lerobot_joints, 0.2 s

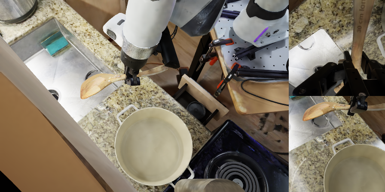R joints -14 18 32 -135 -39 158 50, 520 185 336, 22 -2 -98, -2 100 -2, 17. Camera 514 489 911, -6 -37 -93, -99 15 0
{"j1.pos": -14.0, "j2.pos": 17.6, "j3.pos": 31.5, "j4.pos": -135.3, "j5.pos": -39.0, "j6.pos": 158.5, "j7.pos": 50.5, "grip.pos": 21}

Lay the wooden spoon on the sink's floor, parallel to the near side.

{"j1.pos": -13.0, "j2.pos": 21.8, "j3.pos": 28.6, "j4.pos": -128.2, "j5.pos": -39.4, "j6.pos": 155.5, "j7.pos": 52.9, "grip.pos": 0}
